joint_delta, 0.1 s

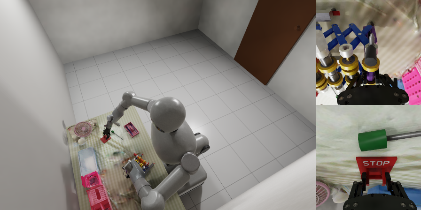R joints 60 54 -127 -45 -87 2 -25, 452 -508 33, 48 17 -86, -34 94 -1, 37. L joints -86 13 122 -93 71 -43 -21, 349 -18 142, 8 -20 -98, 89 45 -2, 15. Camera 327 463 1615, -26 -56 -79, -90 43 0

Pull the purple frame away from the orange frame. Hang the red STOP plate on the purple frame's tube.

R500498500498501499502463 L494507507536540492561485
